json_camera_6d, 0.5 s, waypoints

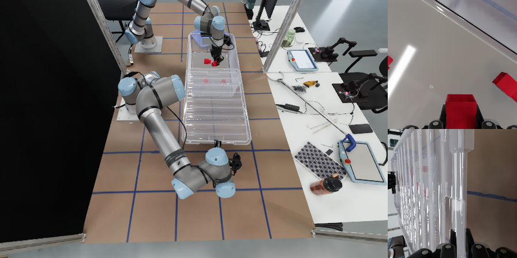R 121 74 893, 2 -52 86, -1 86 52, 13. L 172 -503 1254, 10 42 90, 54 74 -40, 32. Camera 995, 0 -49 -87
{"right": {"position": [0.121, 0.074, 0.893], "rotation": [1.000, 0.022, -0.013, -0.012, 0.855, 0.518], "gripper": 0.013}, "left": {"position": [0.172, -0.503, 1.254], "rotation": [0.836, -0.527, 0.154, 0.541, 0.740, -0.399], "gripper": 0.032}}

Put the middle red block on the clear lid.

{"right": {"position": [0.121, 0.074, 0.893], "rotation": [1.000, 0.023, -0.013, -0.013, 0.856, 0.517], "gripper": 0.000}, "left": {"position": [0.128, -0.462, 1.112], "rotation": [0.959, 0.209, -0.191, -0.275, 0.843, -0.463], "gripper": 0.000}}
